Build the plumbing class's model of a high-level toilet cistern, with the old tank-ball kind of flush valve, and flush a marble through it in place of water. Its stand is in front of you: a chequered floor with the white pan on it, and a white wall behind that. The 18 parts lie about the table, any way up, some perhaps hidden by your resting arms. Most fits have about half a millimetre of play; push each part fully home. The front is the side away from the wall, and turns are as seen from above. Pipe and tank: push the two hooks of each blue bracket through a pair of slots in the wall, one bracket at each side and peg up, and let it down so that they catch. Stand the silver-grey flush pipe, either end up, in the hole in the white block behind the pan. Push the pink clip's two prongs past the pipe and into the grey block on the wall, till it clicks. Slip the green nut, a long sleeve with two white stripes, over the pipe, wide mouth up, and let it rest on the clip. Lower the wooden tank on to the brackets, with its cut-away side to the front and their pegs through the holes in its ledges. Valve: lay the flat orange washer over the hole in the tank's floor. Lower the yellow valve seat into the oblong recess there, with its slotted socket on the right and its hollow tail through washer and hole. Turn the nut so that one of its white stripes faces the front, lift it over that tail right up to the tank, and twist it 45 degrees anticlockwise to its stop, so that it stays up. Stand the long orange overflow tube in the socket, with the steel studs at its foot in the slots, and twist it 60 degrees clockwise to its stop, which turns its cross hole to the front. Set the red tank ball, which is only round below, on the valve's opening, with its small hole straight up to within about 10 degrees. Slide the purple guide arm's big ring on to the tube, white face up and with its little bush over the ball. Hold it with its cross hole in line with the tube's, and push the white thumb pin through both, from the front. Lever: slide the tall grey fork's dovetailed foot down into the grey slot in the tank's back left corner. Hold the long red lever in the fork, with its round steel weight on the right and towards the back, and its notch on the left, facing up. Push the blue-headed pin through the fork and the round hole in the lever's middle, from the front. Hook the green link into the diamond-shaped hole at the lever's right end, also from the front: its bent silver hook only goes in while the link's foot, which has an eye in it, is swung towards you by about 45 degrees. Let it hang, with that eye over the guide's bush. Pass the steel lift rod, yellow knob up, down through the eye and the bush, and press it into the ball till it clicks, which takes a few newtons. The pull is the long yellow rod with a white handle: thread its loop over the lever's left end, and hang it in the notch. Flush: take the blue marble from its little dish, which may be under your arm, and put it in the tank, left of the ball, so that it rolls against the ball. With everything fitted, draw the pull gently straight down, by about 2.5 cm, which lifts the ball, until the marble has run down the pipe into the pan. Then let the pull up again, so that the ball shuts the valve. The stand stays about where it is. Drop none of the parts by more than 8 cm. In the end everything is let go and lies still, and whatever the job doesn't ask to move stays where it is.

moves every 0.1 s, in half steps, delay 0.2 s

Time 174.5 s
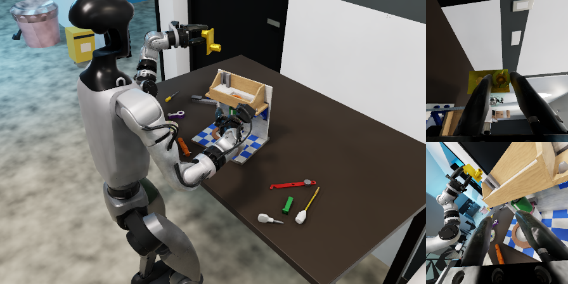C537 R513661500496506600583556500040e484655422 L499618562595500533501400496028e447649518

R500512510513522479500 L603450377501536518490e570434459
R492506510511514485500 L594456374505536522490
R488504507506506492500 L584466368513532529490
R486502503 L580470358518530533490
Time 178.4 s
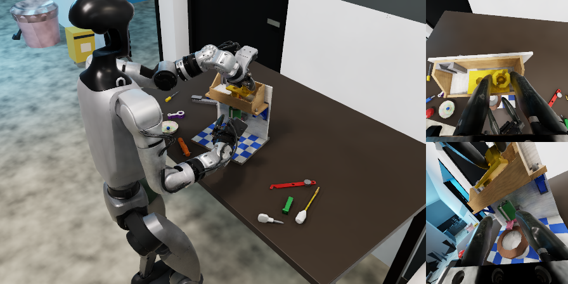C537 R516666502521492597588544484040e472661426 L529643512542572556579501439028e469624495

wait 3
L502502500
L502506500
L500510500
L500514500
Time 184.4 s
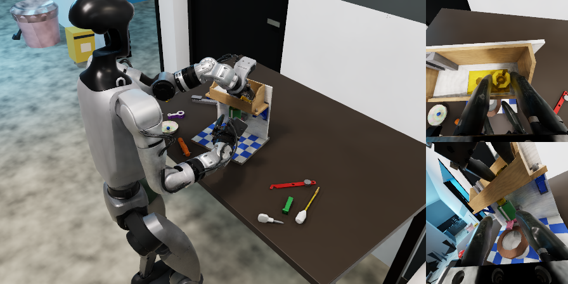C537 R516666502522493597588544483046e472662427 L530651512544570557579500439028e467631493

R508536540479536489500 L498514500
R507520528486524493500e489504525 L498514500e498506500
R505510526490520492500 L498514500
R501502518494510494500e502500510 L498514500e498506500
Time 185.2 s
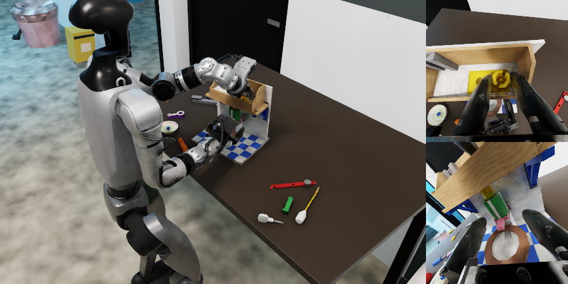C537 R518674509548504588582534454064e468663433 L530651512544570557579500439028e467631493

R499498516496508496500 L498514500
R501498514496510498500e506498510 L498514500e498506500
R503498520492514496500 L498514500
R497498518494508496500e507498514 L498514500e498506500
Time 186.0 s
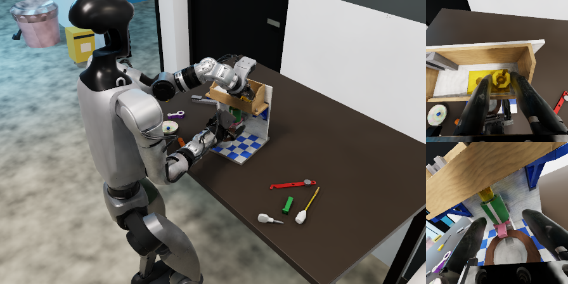C537 R520674512558507581576529442064e470662436 L530651512544570557579500439028e467631493

R497496516496508494500 L498514500
R499496512496508496500e507498512 L498514500e498506500
R498498508498506498500e510496506 L498514500e498506500
R495494512494508492500 L498514500
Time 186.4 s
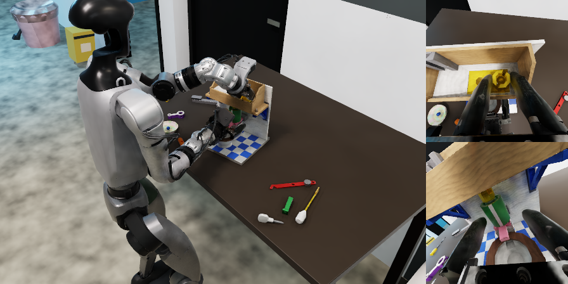C537 R521674514563508577573527437064e472662437 L530651512544570557579500439028e467631493

R496494510496508494500e506498510 L498512500e498506502
R497494512492514492500 L498512500
R494494510494508492500e505498514 L498512498e498506502
R496496506496506494500e508496508 L498514500e498506502
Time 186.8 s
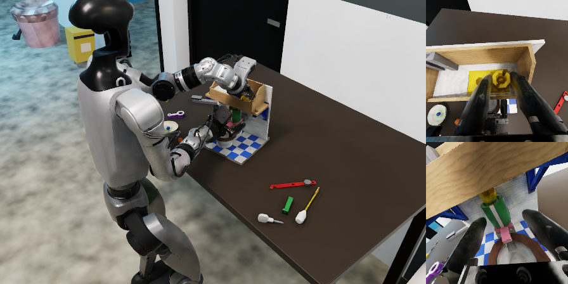C537 R521673515568509573570523432064e473662439 L530651512544570557579500439028e467631493

R490494508494510492500 L498514500
R492494506496510494500e504498510 L498516500e498506500
R494494506498504494500e508496506 L498516502e498506500
R490492506494508490500 L498514502
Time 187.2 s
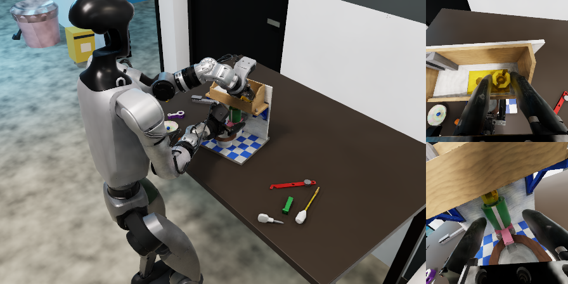C537 R521673515573509568566519427064e474661441 L530651512544569557579500439028e467631493

R494494504496508494500e505496512 L498514500e498506500
R494494506496504494500e508496508 L498514500e498506502
R486494503494508490500 L498514500
R488496501496510492500e502498510 L498512500e498506502
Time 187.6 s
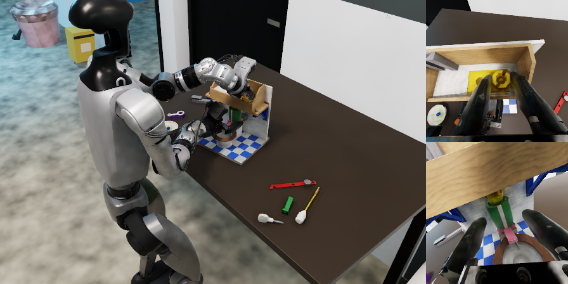C537 R520672516576509564563515424064e474661442 L530651512544569557580500439028e467631493

R492494502498504492500e508496508 L498514500e498506502
R494494504e514494503 L498514500e498506502
R490494500496510490500 L498514500
R488494501496510492500e501496512 L498514502e498506502
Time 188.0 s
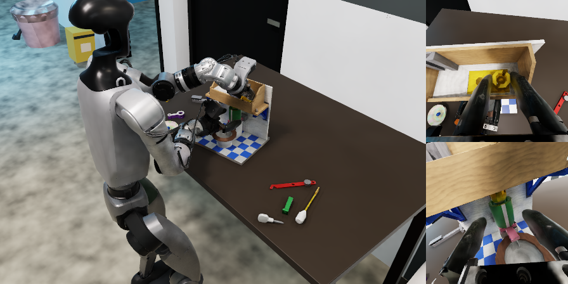C537 R519672516579508561560511421064e475660443 L530651512544569557580500439028e467631493

R478492493493514484500 L498514502
R480492495495508488500e498500506 L498514502e498506502
R486492501498504490500e504498506 L498512500e498506502
R482494497497506488500 L498512500
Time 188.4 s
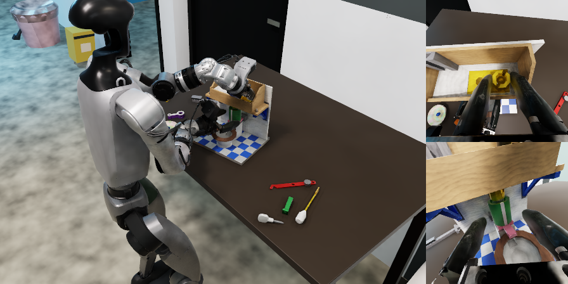C537 R517672514583506555555506416064e476660444 L530651512544569557580500439028e467631493

R484496495498506492500e500498506 L498512502e498506502
R486494499498504492500 L498512502
R492492502e506496506 L498512502e498506500
R486496497500504494500 L498512500
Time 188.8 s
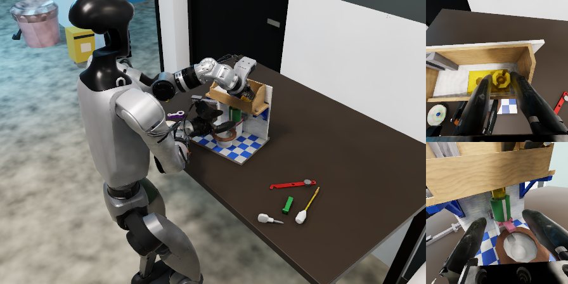C537 R514672513586503552552501414064e475660445 L530651512544569557580500439028e467631493

R486496499500502494500e500498506 L498512500e498506500
R482494497500504492500 L498512500
R482494497500504490500 L498512500
R492494500500502492500 L498512500
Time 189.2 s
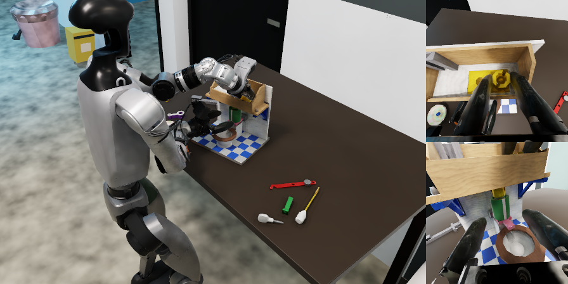C537 R513672512587502550550500413064e476660445 L530651512544570557580499439028e467631493

R496494504e504496506 L498514500e498506502
R504496508 L498514500
R510498510 L498514500
R514498509 L498514502
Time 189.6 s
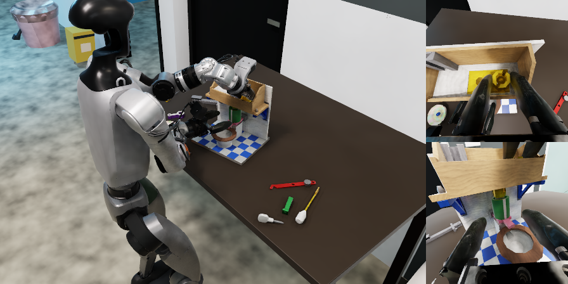C537 R512671512587500549548498413064e476659446 L530651512544570557580500439028e467631493

R513496511 L496516502
R510494510 L496516502
R504496506 L498514502
R502494506 L498514502
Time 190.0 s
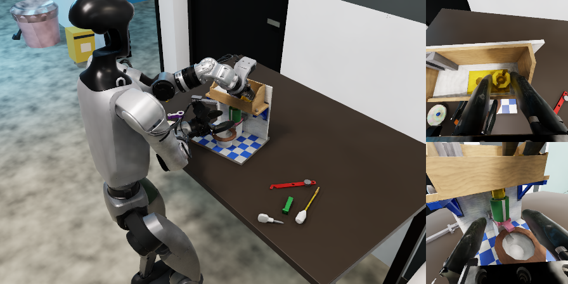C537 R514672513588500548548497412064e477659447 L530651512544569557580500439028e467631493

R500494504 L498514500
R500494504 L498514502
R498494504 L496514502
R498494504 L496512502
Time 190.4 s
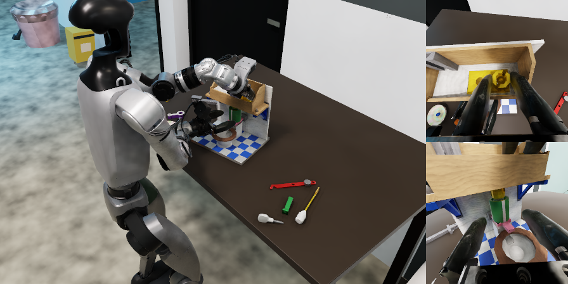C537 R515672513588500548548498412064e477659447 L530651512544569557580500439028e467631493

R500494504 L498512502
R500496504 L498514502
L498514500
L496512502
L496512502
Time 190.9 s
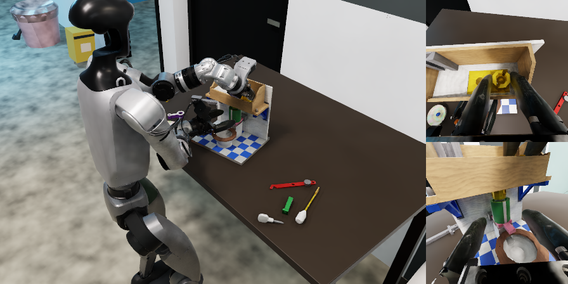C537 R515671513588499548548498412064e477658448 L530651512544569557580500439028e467631493

L498512502
Re504498502 L498514502e498506500
Re508496504 L496514502e498506500
Re512494503 L498514500e498506500
R502506496e514494501 L498514500e498506502
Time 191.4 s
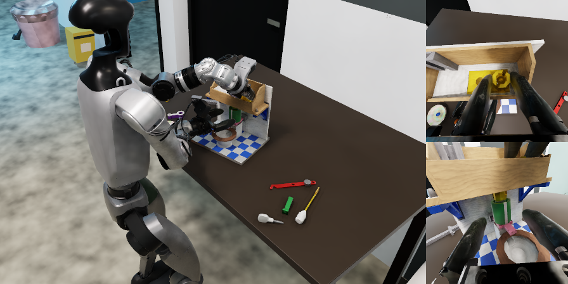C537 R514671514587498549549498413064e477658448 L530651512544569557579499439028e467631493

R508506506504506502500 L498514500
R506504506504506502500e501492520 L498514500e498506502
R508502502e505492514 L496514502e498506502
R504498498e512492505 L496514502e498506502
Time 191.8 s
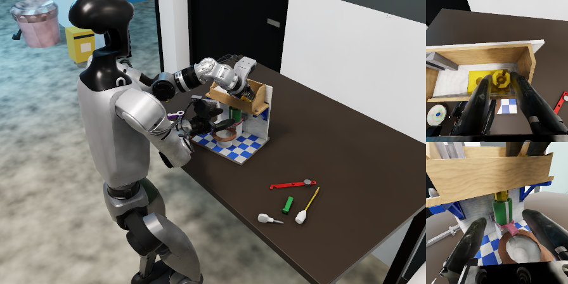C537 R514671515588499548548499412064e478657449 L530651512544569557579499439028e467631493

Re512492505 L496512502e498506502
R508502508504504502500 L498512500
R508502508504504502500e497490522 L498514502e498506502
R520502507502506500500 L496514502
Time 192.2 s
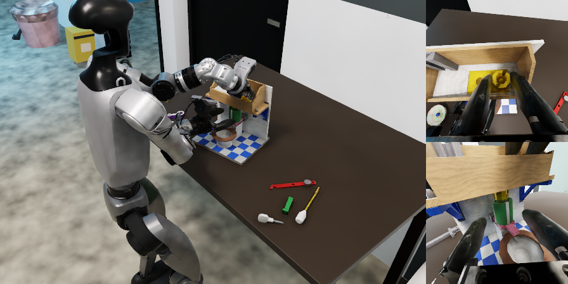C537 R515671515589498546546500411064e479656452 L530651512544569557579499439028e467632493

R527498511 L496514502
R520500507e505490516 L496514502e498506502
R520498505 L498514502
R518498507 L498514502
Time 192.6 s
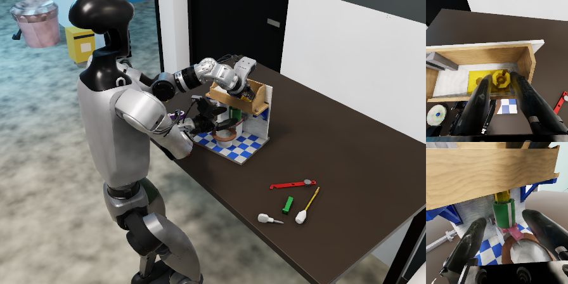C537 R518671517590498544544502410064e479655455 L530651512544569557579499439028e467632493

R518498505 L496514502
R516496505 L496514502
R510496504 L496514502
R506496502 L496514502
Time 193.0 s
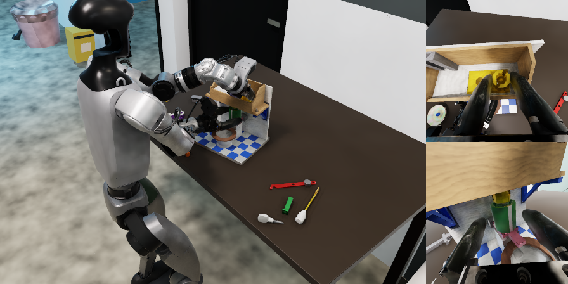C537 R520672518590498544544502410064e479653457 L530651512544569557579499439028e467631493

R504496500 L498514502
R504494502 L498514502
R504494502 L496516502
R504494500 L496514502
